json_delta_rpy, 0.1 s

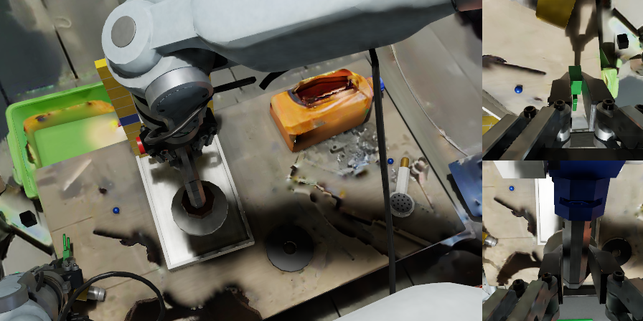R 403 -15 266, 4 0 -100, -1 -100 0, 22. L 402 218 49, 49 -13 -86, 24 97 -1, 10. Camera 100 30 984, 35 -15 -92, -39 -92 0

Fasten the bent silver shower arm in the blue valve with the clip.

{"right": {"position": {"x": 1.0, "y": -0.1, "z": 0.4}, "grip": 0.00}, "left": {"grip": 0.00}}
